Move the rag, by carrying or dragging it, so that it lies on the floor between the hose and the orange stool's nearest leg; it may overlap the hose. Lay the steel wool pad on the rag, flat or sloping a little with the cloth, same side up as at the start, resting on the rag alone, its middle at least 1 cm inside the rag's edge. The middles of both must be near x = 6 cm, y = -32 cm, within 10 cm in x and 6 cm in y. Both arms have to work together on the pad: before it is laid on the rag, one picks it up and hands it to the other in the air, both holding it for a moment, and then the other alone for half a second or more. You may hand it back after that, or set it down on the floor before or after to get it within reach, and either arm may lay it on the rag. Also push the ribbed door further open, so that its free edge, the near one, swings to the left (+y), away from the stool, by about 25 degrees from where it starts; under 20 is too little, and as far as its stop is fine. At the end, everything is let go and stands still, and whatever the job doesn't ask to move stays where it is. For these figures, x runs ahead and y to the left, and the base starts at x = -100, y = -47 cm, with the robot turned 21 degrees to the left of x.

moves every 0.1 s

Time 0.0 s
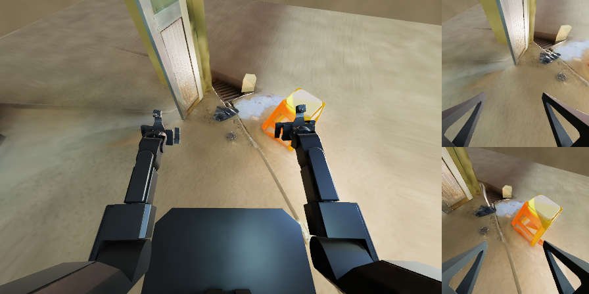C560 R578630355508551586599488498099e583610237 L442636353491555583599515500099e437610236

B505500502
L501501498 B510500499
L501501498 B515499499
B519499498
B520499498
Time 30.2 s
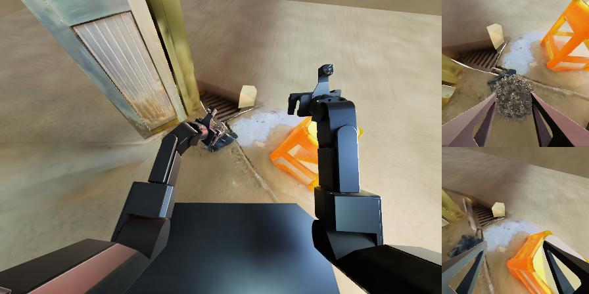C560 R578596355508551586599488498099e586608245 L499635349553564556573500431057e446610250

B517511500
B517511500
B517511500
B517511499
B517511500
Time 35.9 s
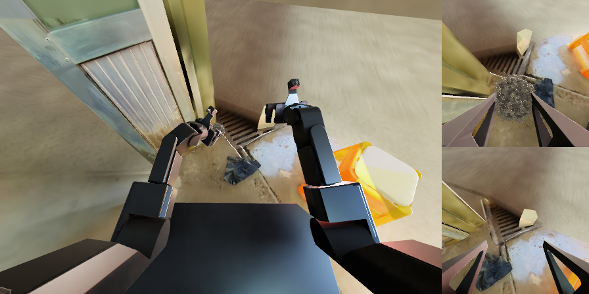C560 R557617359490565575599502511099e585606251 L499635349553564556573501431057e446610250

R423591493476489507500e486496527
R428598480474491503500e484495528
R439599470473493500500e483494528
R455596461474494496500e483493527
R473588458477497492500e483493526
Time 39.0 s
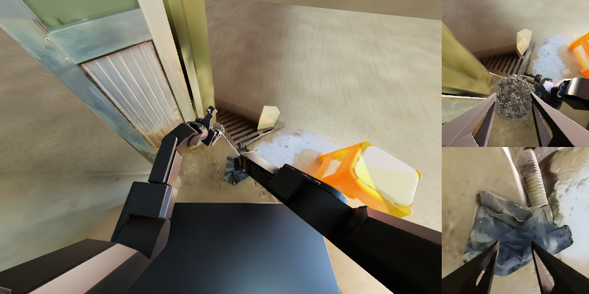C560 R533694329498598517599499516057e571600272 L499635349553564556573501431057e446610250

R499507500
R498505500
R498506500
R498507500
R500500500
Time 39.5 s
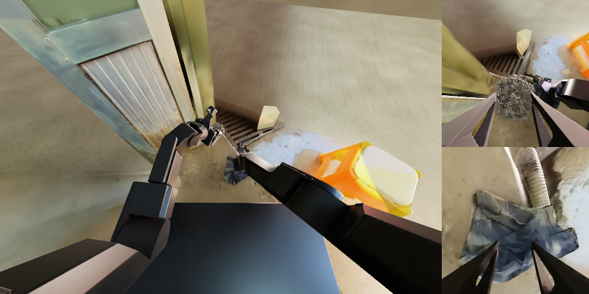C560 R532696329498598518599499516057e569600273 L499635349553564556573501431057e446610250

R500500500
hold
hold
hold
R500502500
R500506500
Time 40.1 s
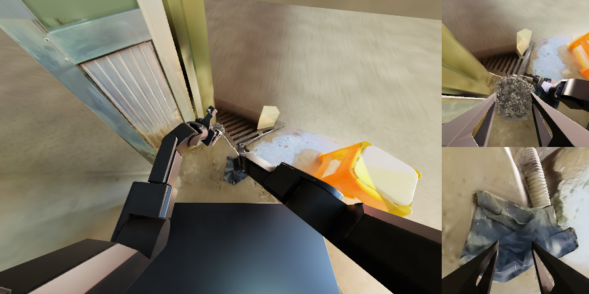C560 R532696330498598517599499516057e569600273 L499635349553564556573501431057e446610250

R505507500
R510506498
R522505497
R532504496
R547504497
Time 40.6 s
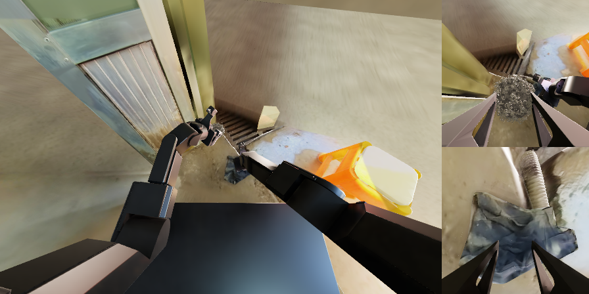C560 R535696331495598518598502518057e570599274 L499635349553564556573501431057e446610250

R556506495
R549509491
R544511489
R544511489
R549512488499501497500
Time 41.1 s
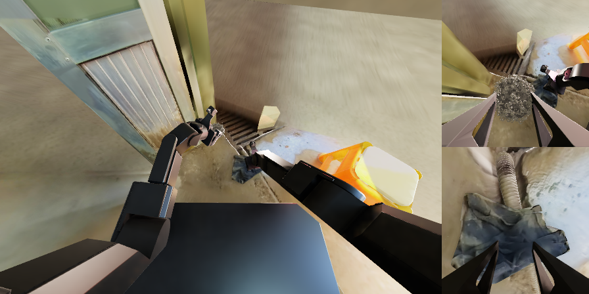C560 R548696333493598520598503520057e580598273 L499635349553564556573501431057e446610250

R560513487498503495500
R564513485497503496500
R555513485497503496500
R556513486497503496500
R557513486497502496500
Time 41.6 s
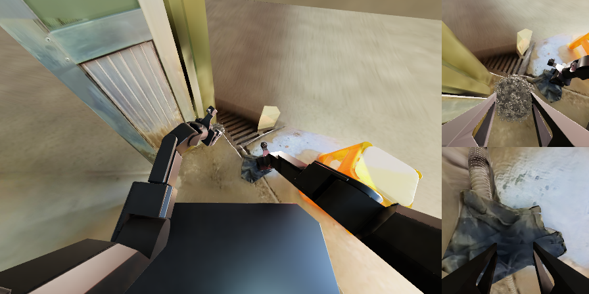C560 R562698333491597521598504520057e587596272 L499635349553564556573501431057e446610250

R563511486497504494500
R576509484497505492500
R573507482496506492500
R576507481496506492500
R556508484497503495500
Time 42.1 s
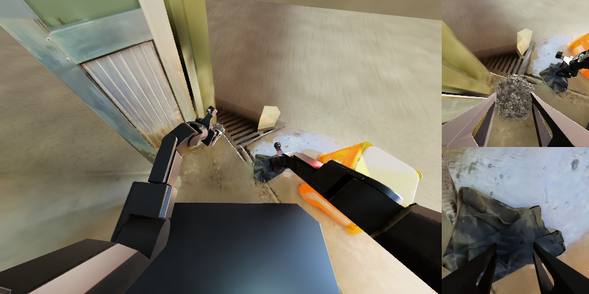C560 R580698332494598521598502519056e595593272 L499635349553564556573501431057e446610250

R544510486497502497500
R544509488497503496500
R549509485496504494500
R546508482496503495500
R543508482496503495500
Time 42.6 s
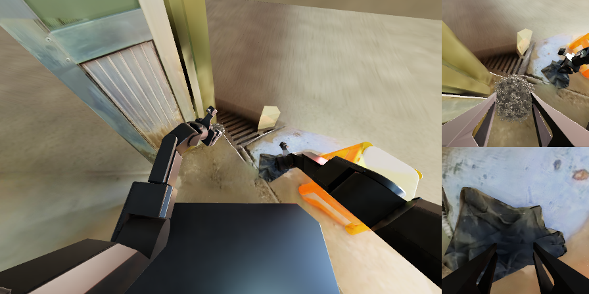C560 R587698333491597522598505520056e596590275 L499635349553564556573501431057e446610250

R544507481496504494500
R545507480496504494500
R540507480496503495500
R539507481496503494500
R538508481496503494500
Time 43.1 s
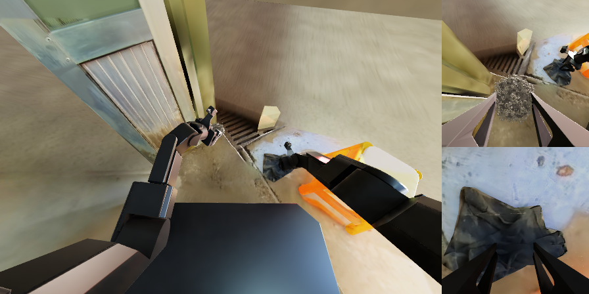C560 R593698333492597522598504518056e597589276 L499635349553564556573501431057e446610250

R536508481496502495500
R534508481496502495500
R525509481496502495500
R516509483496501496500
R514510483496501496500
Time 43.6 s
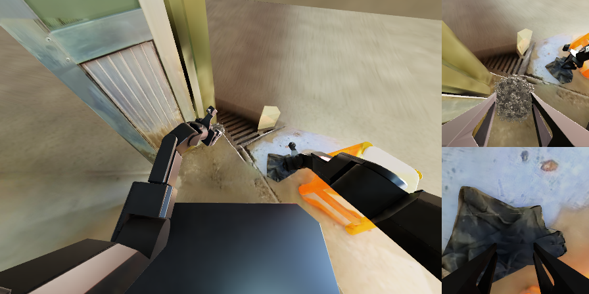C560 R598698333493597522599503517056e596587279 L499635349553564556573501431057e446610250

R515509483496501496500
R500500500500500500500
R500500500
R500500499
R502500496
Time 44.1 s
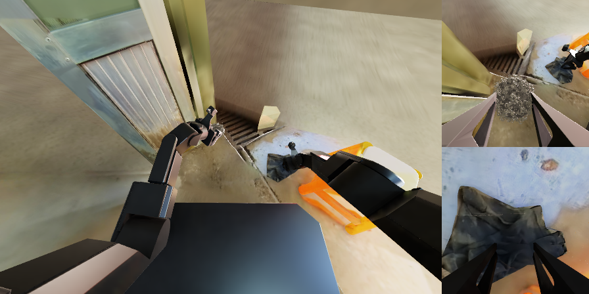C560 R598698333494598521599502517056e595587280 L499635349553564556573501431057e446610250

R502500497
R502501495e505502494
R503502494
R503503493499498498500
R503504492
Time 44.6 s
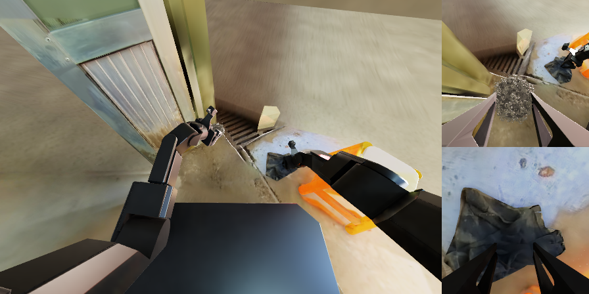C560 R597697334494597522599502516056e596587279 L499635349553564556573501431057e446610250

R503504492
R503503493
R504503493
R503503494
R503503496
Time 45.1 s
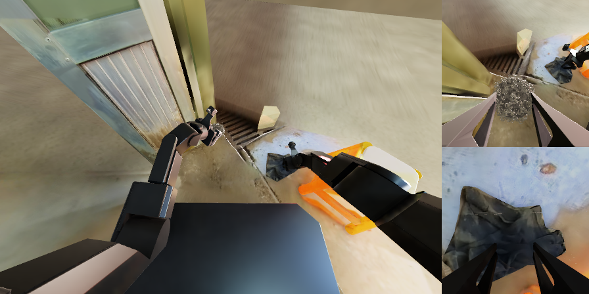C560 R597698333494597522599502516056e597587278 L499635349553564556573501431057e446610250

R502502497
R502502498
R501501498
R501496498499500500530
R501491499499500500530
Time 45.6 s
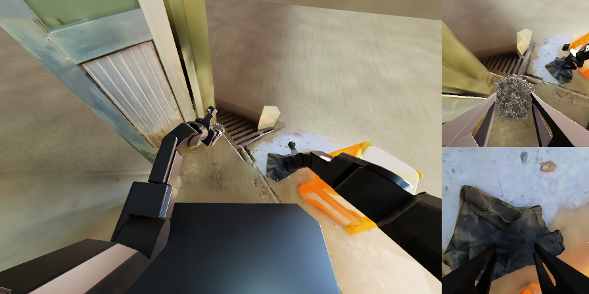C560 R598697333495598521599501517060e599587276 L499635349553564556573501431057e446610250

R501480499501500501527 L503502500502500499500
R499473499501500501524 L507504500503500499500
R495463505503500502523 L509507498503501499500
R485454519505501504523 L512510496503501499500
R475449527507501505522 L514514494502501499500
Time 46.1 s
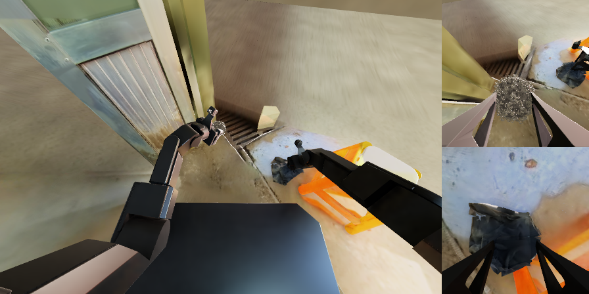C560 R601685329499599517599499512079e613586264 L501634351554558561573504432057e446610250

R479465521506500504513 L512511494
R474473519505503505500 L513510495500501499500
R472474519502510504500 L515509496502501498500
R464470524504510505500 L517511495502502498500
R455469528505510507500 L518512494502502498500e501501500
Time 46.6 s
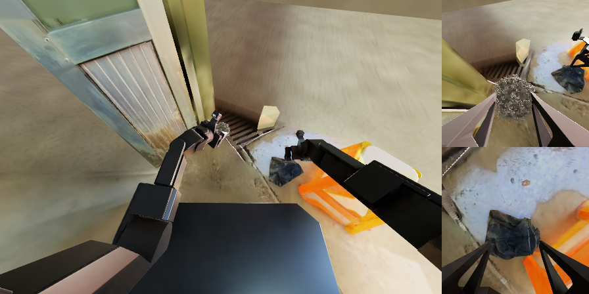C560 R595674334500598518600500496085e614586262 L506636351556553564572506431057e448610249

R449471528504510507500 L517512495502501498500
R454473528505509506500 L515513494502502499500
R456471530505510506500 L511513495502501500500
R459466533505512506500 L515513494502501499500
R460465536506510506500 L517512494502501498500
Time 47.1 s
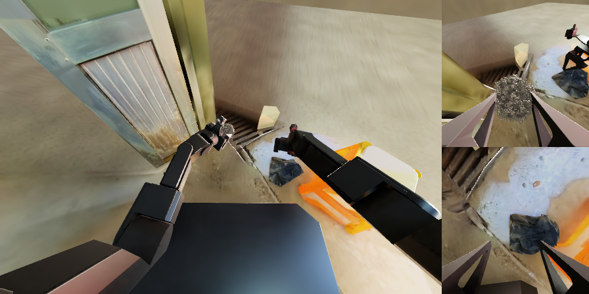C560 R580667339500598517596505474085e606590266 L511639351558546567572509431057e448610250

R458465535506509505500 L518512494502502498500
R460465533506511504500 L518512494503502498500
R460466532506510505500 L516512495502501498500
R458465532506510506500 L518512494501501498500e503500504
R461465532505512505500 L518511495503502498500e503499505
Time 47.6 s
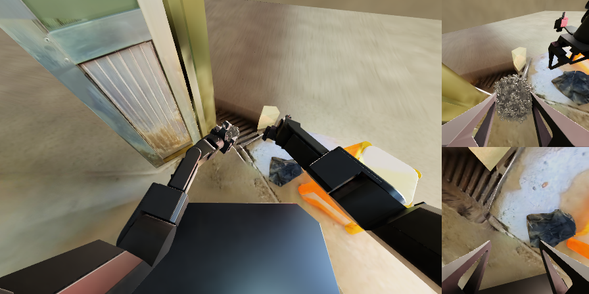C560 R567658347501598519588508453085e595592273 L518643349561539569571512430057e450610251

R463466531505510505500 L516510495503503499500
R462466531505510505500 L511511498502501500500
R465467529504513504500 L516508498503501498500
R467471528503512504500 L519507498503502498500
R463475521503509504500 L518506499503502499500
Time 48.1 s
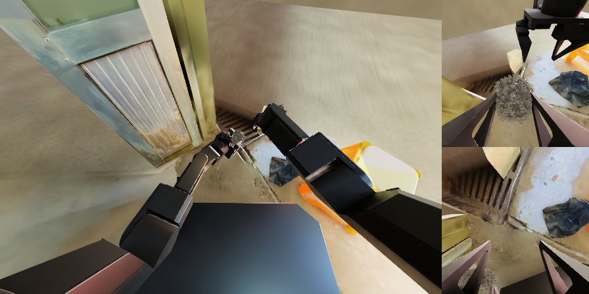C560 R553649354500598520577513438085e583592281 L522647348563534569570513430057e452610251

R467480514503508503500 L514504502503501499500
R468484510503507503500 L514503502503501498500
R473484510503506503500 L514502501e502497511
R481484511503503503500 L511502501e500497510
R486487509503501502500 L508500501502502500500
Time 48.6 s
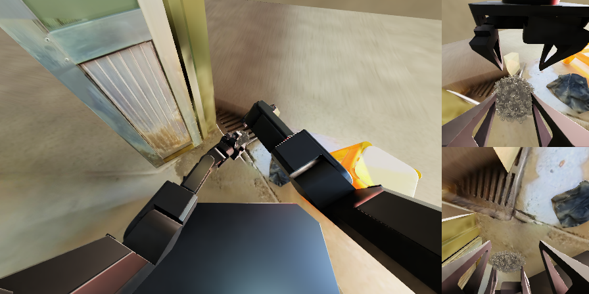C560 R542646354500598520570514430085e573593283 L528649347565529570569514429057e454609254

R489490507503501501500 L502501503
R486491505 L502503502
R484491504 L502501502
R486493502 L503500503502500500500
R487494501 L504499503
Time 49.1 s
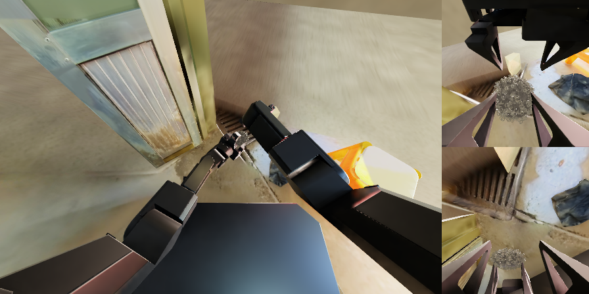C560 R540647354502598521569514429085e571593283 L527650347565528571570516430057e454609255

R485494500 L506500502e499497509
R486492502502499502500e489504497 L507498502e498497509
R487491504503499502500e490503498 L505498502
R486493504502500504500 L497500503
R490492505502500503500 L497502502
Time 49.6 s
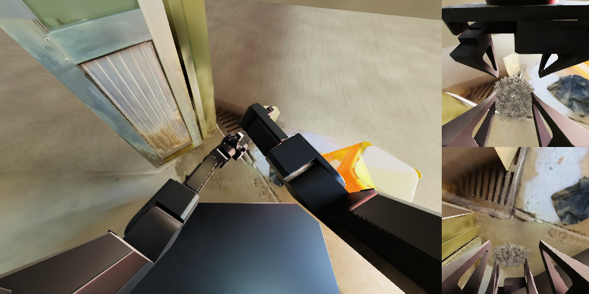C560 R539647352503598521569513429085e569594281 L530649347565527571569516430057e454609256

R491491506502500502500 L497501503
R491491506502500502500 L497501502
R491491507502500502500 L497500502
R493491507502500502500 L498500502
R496493505
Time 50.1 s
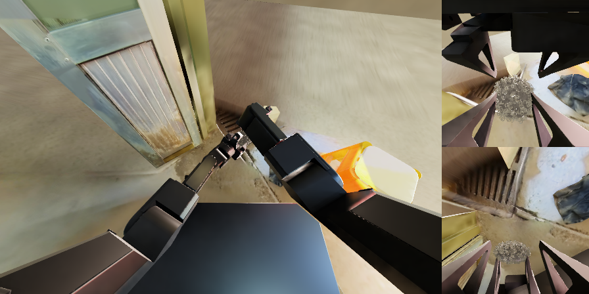C560 R537647352501598521569514429085e568595281 L530650348565528571569516430057e454608257

R498494505
R499495504
R499496503
R499498502
hold
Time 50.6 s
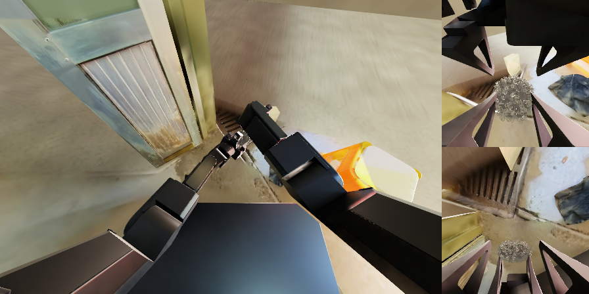C560 R537645354501597522569516429085e568594282 L530650348565528571569516430057e454608257

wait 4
R497504497
R494507496
R492510493500499500500
R495510492
R499512490
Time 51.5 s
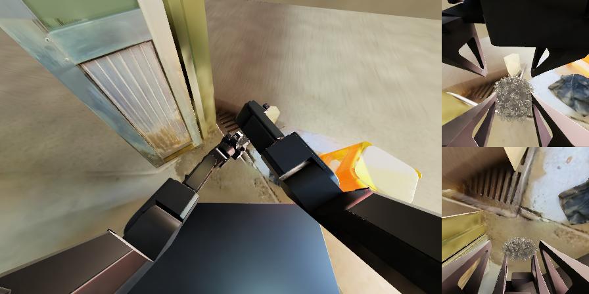C560 R534644355500597525569518430085e566594282 L530650348565528571569516430057e454608257

R499514489
R496515488
R494516487
R497516487
R500515488
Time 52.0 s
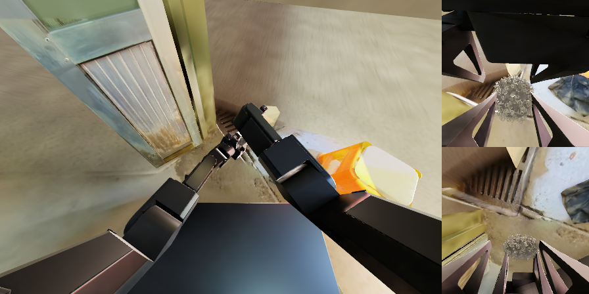C560 R532646354500597526569519430085e564596280 L530650348565528571569516430057e454608257

R503513490
R502512491
R502512491
R502512491
R502509492
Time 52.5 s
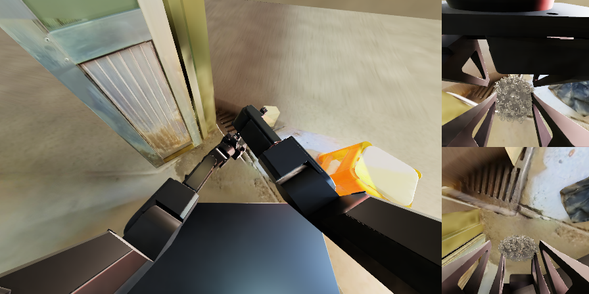C560 R532648352501597524569517430085e564596280 L530650348565528571569516430057e454608257

R501505495
R501501499
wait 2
R501501500500500500495
R501501500500500500495
R501501499500500500490
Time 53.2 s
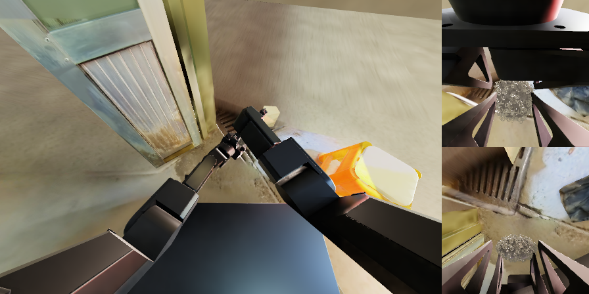C560 R532649351501597523569517430081e564597279 L530650348565528571569516430057e454608257

R501501499500500500490
R501501500500500500490
R501499501501500500490
R501499501500500500490
R501499501500500500490
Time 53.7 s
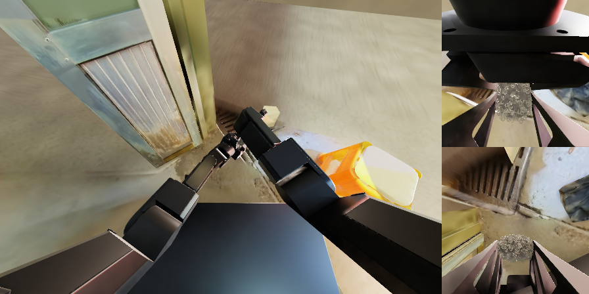C560 R532649351501597523569516430059e564597279 L530650348565528571569516430057e454608257

R500499501501500500490
R500499501501500500490
R500500500500500500490
R500500501500500500490
R500499501500500500495
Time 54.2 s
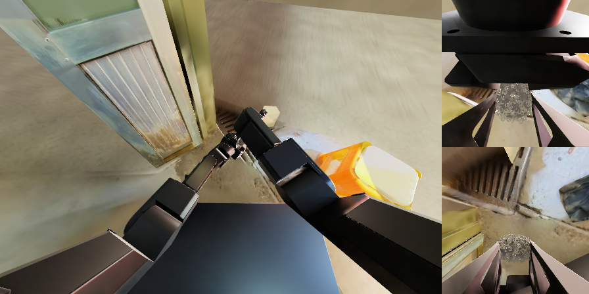C560 R532649351501597523569516430050e564597279 L529650348565528571569517430057e454608257

R500499501500500500495
R500499501501500500495
R500499501500500500505
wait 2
L500500500501501500529
L500500500501501500529
